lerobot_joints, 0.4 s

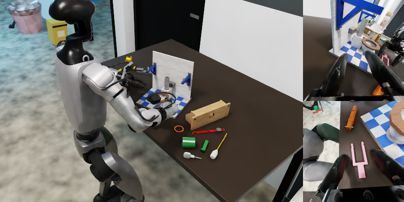R joints -25 -39 35 17 7 -4 68, 230 -89 12, -8 69 -71, 100 9 -2, 59. L joints -9 41 -20 7 -44 8 -32, 311 80 61, 62 -75 -23, -67 -66 33, 40. Camera -293 -829 783, 47 65 -60, 81 -58 0
{"right_j1.pos": -24.7, "right_j2.pos": -39.1, "right_j3.pos": 35.1, "right_j4.pos": 17.4, "right_j5.pos": 6.6, "right_j6.pos": -3.6, "right_j7.pos": 68.3, "right_grip.pos": 83, "left_j1.pos": -8.6, "left_j2.pos": 41.5, "left_j3.pos": -20.3, "left_j4.pos": 6.7, "left_j5.pos": -44.3, "left_j6.pos": 7.9, "left_j7.pos": -31.9, "left_grip.pos": 56}

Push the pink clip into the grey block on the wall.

{"right_j1.pos": -24.9, "right_j2.pos": -38.9, "right_j3.pos": 35.2, "right_j4.pos": 17.5, "right_j5.pos": 6.3, "right_j6.pos": -3.8, "right_j7.pos": 68.2, "right_grip.pos": 26, "left_j1.pos": -8.6, "left_j2.pos": 41.5, "left_j3.pos": -20.3, "left_j4.pos": 6.7, "left_j5.pos": -44.3, "left_j6.pos": 7.9, "left_j7.pos": -31.9, "left_grip.pos": 56}
